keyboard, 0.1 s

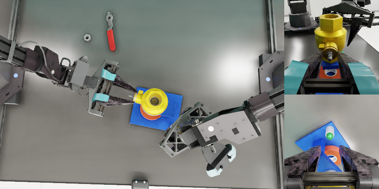R 109 723 36, -10 99 10, -69 0 -72, 34. L -20 675 117, 96 0 -28, -28 -1 -96, 26. Camera 811, 1 98 18, 100 -1 0

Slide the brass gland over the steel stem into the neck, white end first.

R> x1 L> x10
